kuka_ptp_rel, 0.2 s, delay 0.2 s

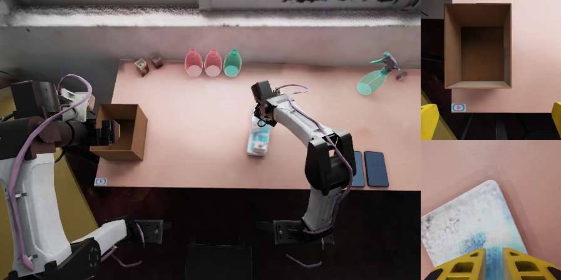R joints 20 124 91 -42 21 52, 458 -209 48, 35 -25 -90, -58 -82 0, 13. L joints 12 78 97 -84 6 10, 275 353 307, 43 -1 -90, 1 -100 1, 94. Camera 51 36 852, 34 -1 -94, 0 -100 1

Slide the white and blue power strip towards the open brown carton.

R: PTP_REL {A1 -0.95, A2 2.19, A3 5.37, A4 -4.98, A5 -4.43, A6 -6.30}
R: GRIP(86.8)
